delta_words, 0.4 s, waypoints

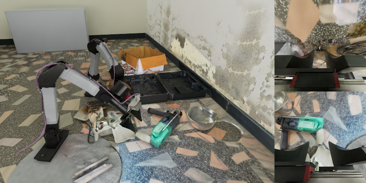R 2 618 769, 77 57 -29, -46 17 -87, 75. L -130 713 1139, 1 100 0, -99 1 -13, 40. Camera 729, 0 48 88, 100 0 0

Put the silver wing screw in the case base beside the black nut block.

R left 1 down 1 near 1 tipaway 0 open 1 L left 1 down 2 away 2 tipleft 1 close 5
